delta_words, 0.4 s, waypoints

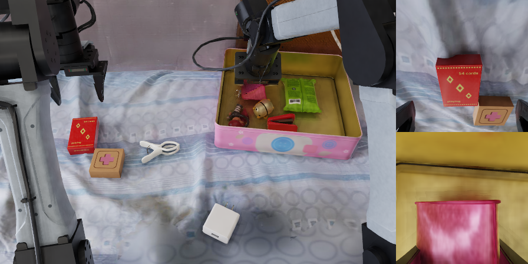R 136 520 646, 3 88 47, 100 -1 -4, 52. L -245 457 517, 3 98 -20, 100 -1 10, 84. Camera 548, 0 74 67, 100 0 0

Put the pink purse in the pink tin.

R up 7 away 3 tipaway 1 close 5 L right 0 tipaway 0 close 1
